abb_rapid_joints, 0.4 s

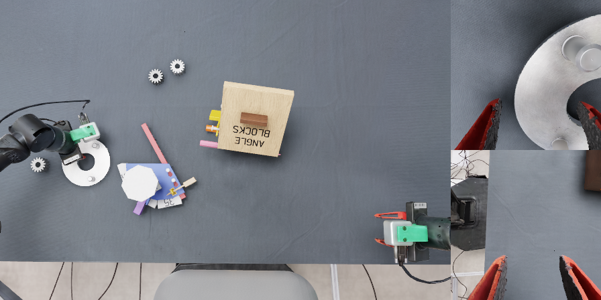R joints 46 79 -31 25 -66 -44, 195 -313 262, 2 56 -83, 100 -3 0, 40. L joints -18 121 -84 16 70 26, 411 426 22, 0 0 -100, -92 -39 0, 61. Camera 279 0 995, 11 1 -99, -2 -100 -1
T_ROB_R: MoveAbsJ [45.8,79.3,-31.4,25.3,-66.5,-43.6], vmax, fine, tool0;
T_ROB_R: g_MoveTo 39.5;
T_ROB_L: MoveAbsJ [-17.7,121.1,-84.0,16.2,70.4,26.2], vmax, fine, tool0;
T_ROB_L: g_MoveTo 60.7;

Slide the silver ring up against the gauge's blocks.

T_ROB_R: g_MoveTo 40.2;
T_ROB_L: MoveAbsJ [-17.2,121.3,-84.6,16.5,69.9,25.7], vmax, fine, tool0;
T_ROB_L: g_MoveTo 60.8;
